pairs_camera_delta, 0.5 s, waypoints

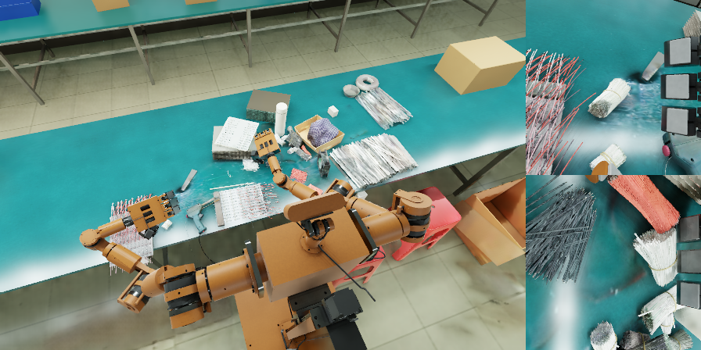R 9 -117 1589, 19 60 78, -59 70 -40, 86, tips -130 -40 142, -189 -138 128, -168 -169 123, -140 -193 113. L -494 202 1258, -46 22 86, 26 -90 36, 69, tips -133 55 132, -163 133 129, -138 161 127, -111 185 115. Camera 1281, 1 -56 -83

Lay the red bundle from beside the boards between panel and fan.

R: position x=+1 y=-7 z=+3 rotation rx=-0.1 ry=-0.1 rz=+0.2 grip=-6 thumb thumb_x=+0 thumb_y=+0 thumb_z=+0 index index_x=+7 index_y=+5 index_z=+2 middle middle_x=+7 middle_y=+5 middle_z=+1 ring ring_x=+5 ring_y=+4 ring_z=+1 | L: position x=+1 y=+2 z=+3 rotation rx=+0.0 ry=+0.1 rz=+0.0 grip=-1 thumb thumb_x=+0 thumb_y=+0 thumb_z=+0 index index_x=+0 index_y=+0 index_z=+0 middle middle_x=+0 middle_y=+0 middle_z=+0 ring ring_x=+0 ring_y=+0 ring_z=+0
